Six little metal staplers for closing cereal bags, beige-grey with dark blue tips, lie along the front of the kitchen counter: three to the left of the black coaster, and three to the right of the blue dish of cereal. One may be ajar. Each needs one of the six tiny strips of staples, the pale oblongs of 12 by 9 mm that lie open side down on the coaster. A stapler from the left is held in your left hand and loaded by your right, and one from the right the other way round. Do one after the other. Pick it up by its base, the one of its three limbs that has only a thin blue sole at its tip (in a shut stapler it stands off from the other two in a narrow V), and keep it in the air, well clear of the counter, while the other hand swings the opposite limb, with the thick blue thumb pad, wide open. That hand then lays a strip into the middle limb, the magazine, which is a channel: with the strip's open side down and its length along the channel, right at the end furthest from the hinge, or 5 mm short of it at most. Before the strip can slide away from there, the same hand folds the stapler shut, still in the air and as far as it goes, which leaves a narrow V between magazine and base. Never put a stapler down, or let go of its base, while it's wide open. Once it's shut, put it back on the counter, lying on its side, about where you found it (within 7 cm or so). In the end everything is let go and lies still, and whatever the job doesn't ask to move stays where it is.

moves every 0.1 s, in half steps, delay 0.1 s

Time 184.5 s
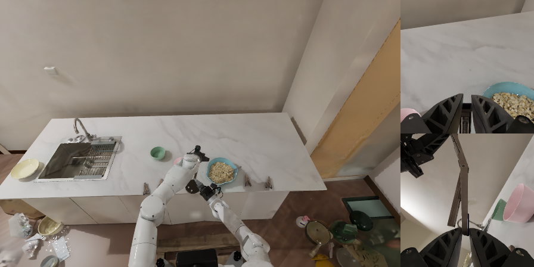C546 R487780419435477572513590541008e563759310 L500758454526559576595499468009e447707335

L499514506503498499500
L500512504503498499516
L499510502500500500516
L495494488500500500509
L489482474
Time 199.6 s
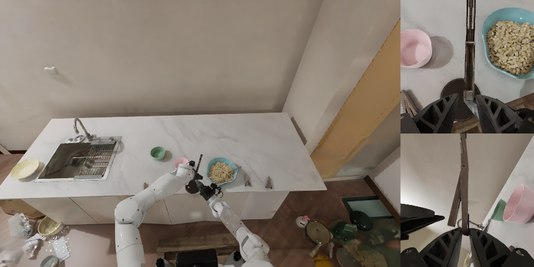C546 R487780420435477572513590541007e562760310 L488770419517585550595499469025e423705330

L499490502
hold
hold
hold
L511488526505502498500
L520478553513502498500
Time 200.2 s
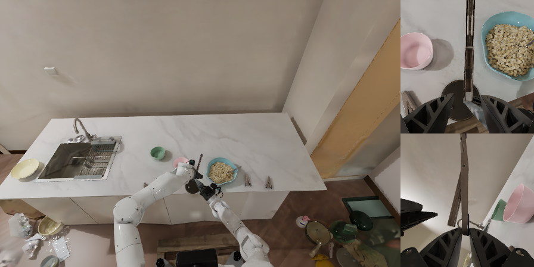C546 R487780420435477572513590541007e562760310 L488768420517584551595499469031e423702331

L520478553513500498500
L519478555514498496500
L521476563514498494500
L520482553512500495500
L518484557516500495500
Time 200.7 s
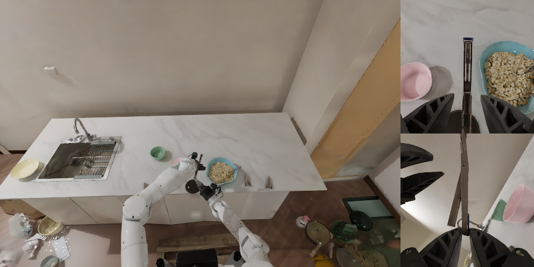C546 R487780420435477572513590541007e562760310 L493762434521577561595499468031e432702333

L518484564519500494500
L518490552516498495500
L514498550521498495500
L518504552527500492500
L514518541514500494500
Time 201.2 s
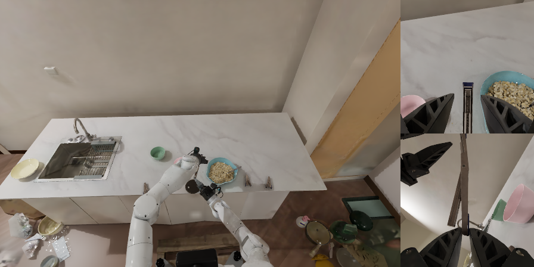C546 R487780420435477572513590541007e562760310 L498758449525562574595500468031e442705335

L511528531
L505516521
L497510510
L497504505
L503504499
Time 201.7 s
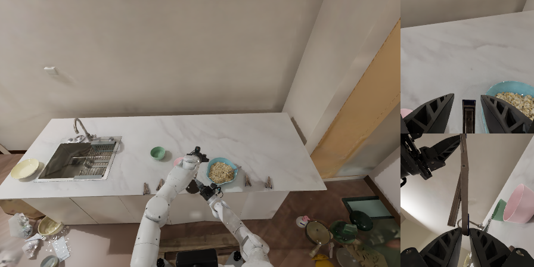C546 R487780420435477572513590541007e562760310 L500762456526559577595499469031e452709334

L503504499499500502479
L502504501499500502479
L503502499500500500488
L501500498500500500494
L502498496500500500494
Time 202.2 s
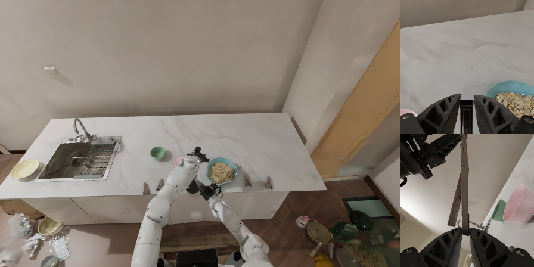C546 R487780420435477572513590541007e562760310 L500762456525559577595500469016e453709334

L500498496500500500494
L499488493497500501504
L499480488496500500500
L496466478493500501500
L493458467490502502500
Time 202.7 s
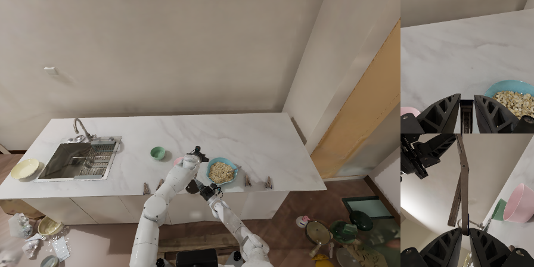C546 R487780419435477572513590541007e562760310 L499759454524561576595500469016e448707335

L490460459489502503490
L488464453491502504490e442490494
L488472449492502503504e441498492
L487480448491500500500
L486490445490500502490
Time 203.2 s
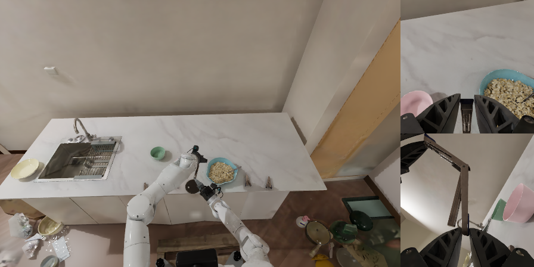C546 R487780419435477572513590541007e562760310 L496751443523568570595500469016e434703334

L484496444489502503490
L484506444489502503504
L485512447491502504490
L486522450491502504494
L486528450489500503494
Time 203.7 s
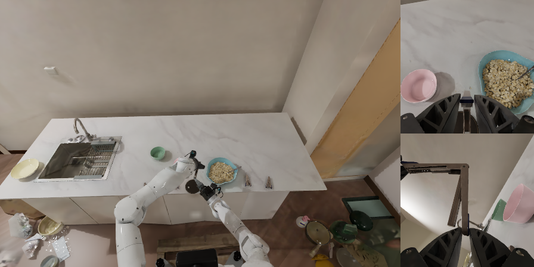C546 R487780420435477572513590541007e562760310 L491752429521574564595500469016e424702331

L486536454489500503494
L487540459489502503490
L487548464489500503490
L489552469489500503504
L494536481495500502500
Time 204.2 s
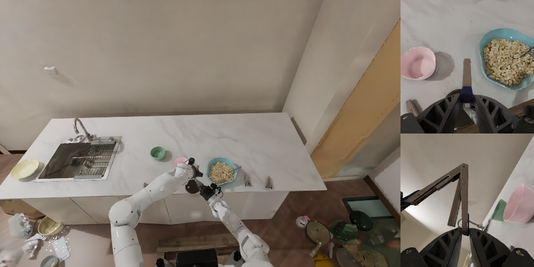C546 R487780420435477572513590541007e562760310 L488761419519580557595500469016e419704329

L495532488495500502490
L497532489494500503490
L496536491494500503504
L496530491495500502500
L497524494
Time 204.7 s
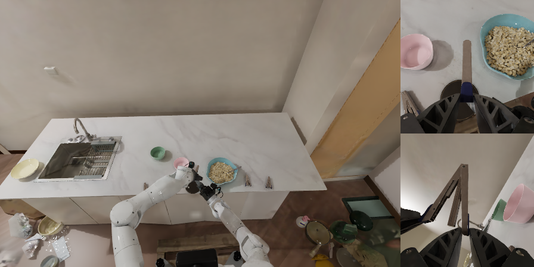C546 R487780419435477572513590541007e562760310 L487769417518583553595499469016e419707329

L499520497496502503500
L499522497
L498520499496500503490
L498520499495500502504e509494505
L498518499e507492504
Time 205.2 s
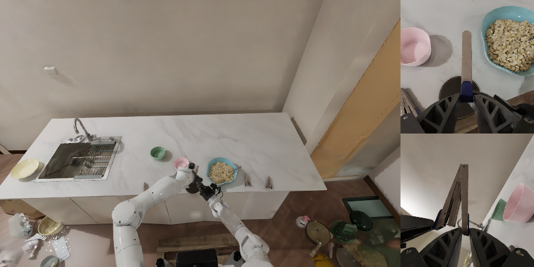C546 R487780420435477572513591540007e562760310 L488773417517584551595499469016e420708329

R498496499 L496512498
R496494498 L496510495
R496492498 L495510497
R496492498 L495510497
R496494498 L495510497
R496494498 L495510497
R496494498 L495510497
R496494498 L495510497
R496494498 L493502492
R496494498 L490494488
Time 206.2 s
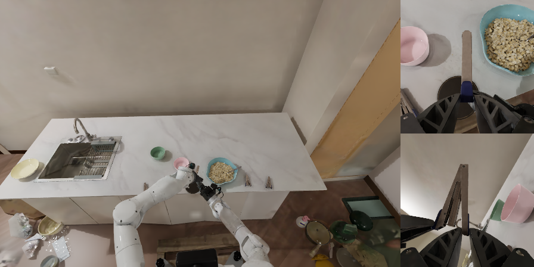C546 R487780420435478573514591540007e562760310 L488773417518584551595499468016e421707329

L492492485499500502514
R501504503 L495492484497500501509
R504512505 L495474484
R504516502 L493454487
R514512498493506483494 L497466494503500499506
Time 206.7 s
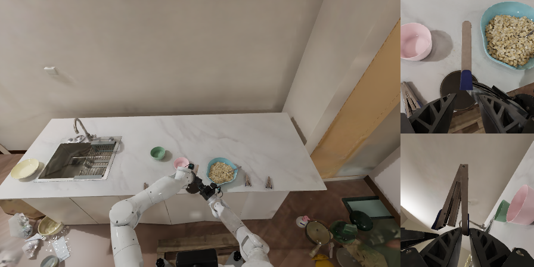C546 R487778420435476572512590542007e563760310 L486770413517586549595499469025e418705328

R526510498491510470494 L501486498502500501506
R553498494493508467494
R573502495489508465494
R552502496495506479494 Le502484501
R550500495498504483494 Le502482501
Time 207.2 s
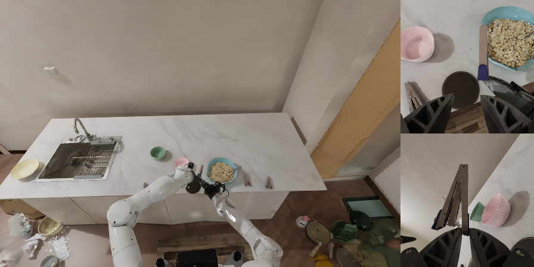C546 R496779420438498578537587532007e577757306 L486767412517585550595500469030e417703328

R561506496491504477494
R572500500494506477494
R575500499495506479494e546480477
R576504497492506480494e544480476
R573504498492506480494
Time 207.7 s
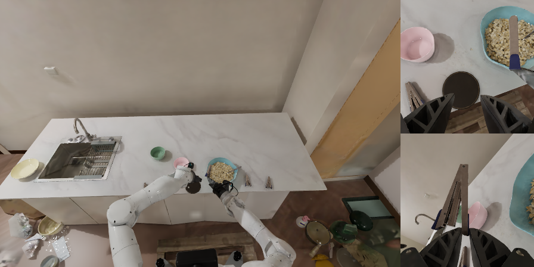C546 R512779420442513581553581525007e588752302 L486767413516585550595500469030e417701328

R573504498492506480494
R577500500493506483494
R575500499493504483494
R575502499493504483494
R577502500493506483494 Le500486500
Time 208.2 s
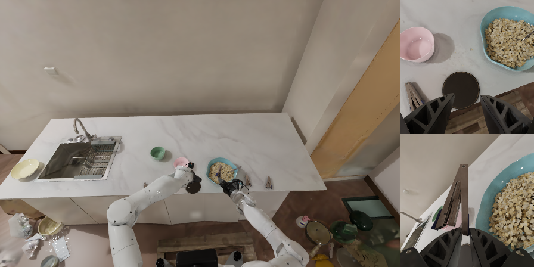C546 R529779420449526582565574517007e598744298 L486767413516585550595500469030e417701328

R575502499493506483494 Le500486500
R575502499491504482494
R577504500491504482494e521478486
R575500503492506485494e518482487
R573510498492506485494
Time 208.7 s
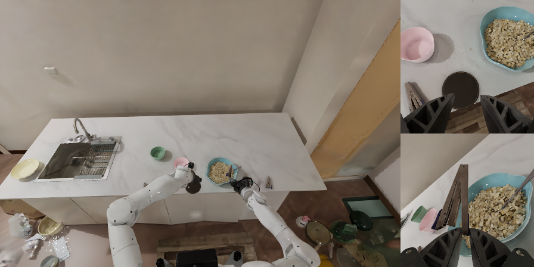C546 R547779420457539581576564510007e605737296 L486767413516585550595500469030e417700328

R576514497490504484494
R579510501490504484494
R580508503491506482494
R580508503491506482494
R575510503492504485494
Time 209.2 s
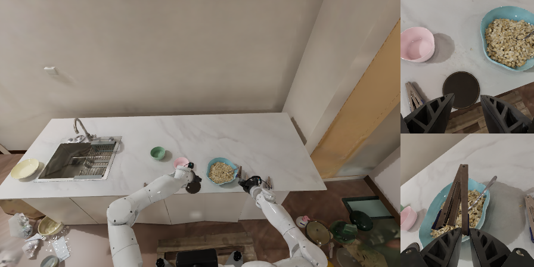C546 R564782419465551579584554502007e608732294 L486767413516585550595500469030e417699328

R575514503491504482494
R578516502490506481494
R573514502490506484494
R573518502490504481494
R573524502486504479494 Le500488500
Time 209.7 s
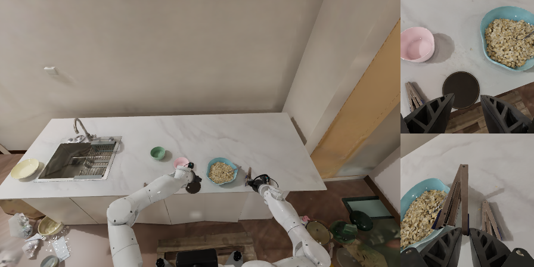C546 R582786419476563574591541495007e610729295 L486767413516585550595500469030e417699328

R568522504487506482494e492508511 Le502488501
R563526506488504480494e487512516
R560540502484504478494
R548534503487504482494
R536534505487504482494
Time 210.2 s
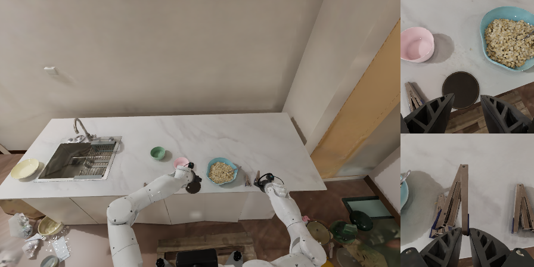C546 R598795419491575566597521488007e607730299 L486767413516585550595500469030e418698328

R530544502484502478494
R519538503486502484494
R508530506492502489494
R504528505495500493494
R500528500496500495494
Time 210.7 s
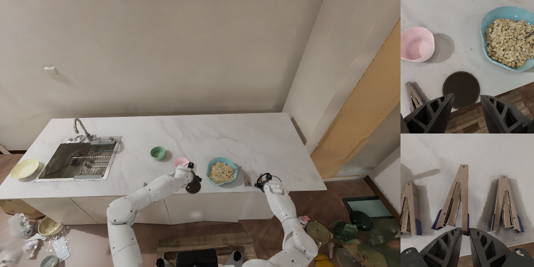C546 R604804419504582557599506485007e603732305 L486767413516585550595500469030e418698328

R502522501496502495494
R502518501
R502516501497500496494
R504516500
R503516499497500496494
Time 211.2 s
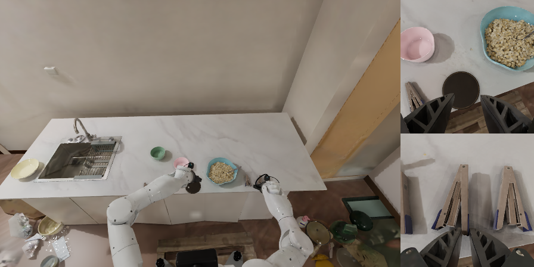C546 R604809419506583555599503485007e600734307 L486767413516585550595500469030e418698328

R503516499
R503510499
R504504500
R504502500
R503502499
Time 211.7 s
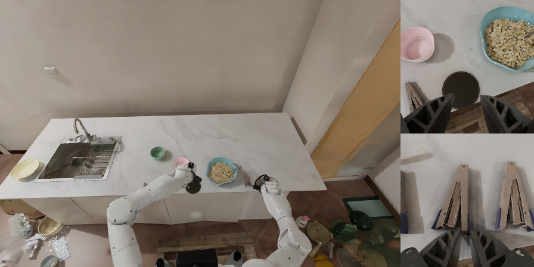C546 R604811419507584554599501485007e599735308 L486767413516585550595500469030e418698328

hold
R504502497
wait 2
R503500499499500497514
R501500498498500499509
R497484489500500500505
R495466479
R515464481498514499500
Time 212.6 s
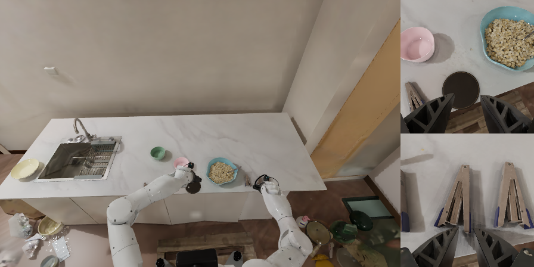C546 R604809418508584554599501484016e600734307 L486767413516585550595500469030e418698328

R534470486496530498500
R526484498497524501500
R510500503499512502500
R512504504500512500500
R513500505500512500500
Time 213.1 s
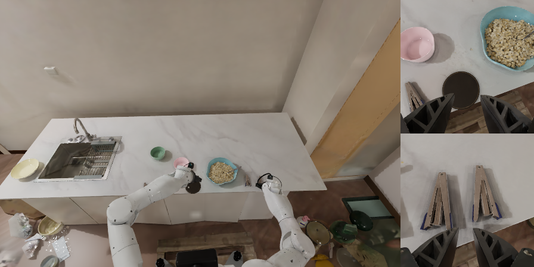C546 R610804416518585550595499468016e601734306 L486767413516585550595500469030e418698328

R512500504499510502500e498492512
R512498507499510502500e498490512
R515492506501506498500
R506494505
hold
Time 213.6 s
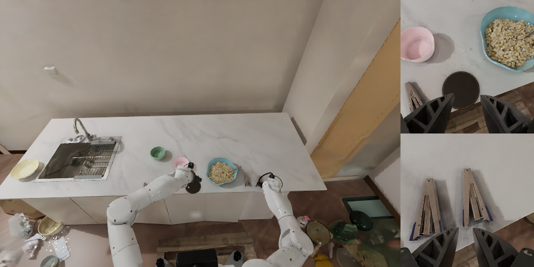C546 R613805417521585549592499461016e600734308 L486767413516585550595500469030e418698328

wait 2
R501512503
R502522505
R498522504499502502500
R499518506
R501514507
